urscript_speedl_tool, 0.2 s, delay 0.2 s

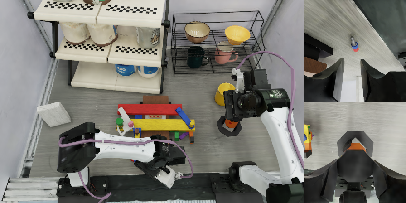R 305 748 410, -4 88 48, 99 -1 10, 58. L -53 891 276, -16 98 12, -57 1 -82, 29. Camera 953, -1 85 53, 100 1 0

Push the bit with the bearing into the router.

speedl(in_tool([0.000, 0.000, 0.000, -0.01, 0.00, 0.01]), a=5) # right
rq_move(212) # right
speedl(in_tool([0.001, 0.001, 0.001, 0.01, 0.01, 0.01]), a=5) # left
rq_move(185) # left
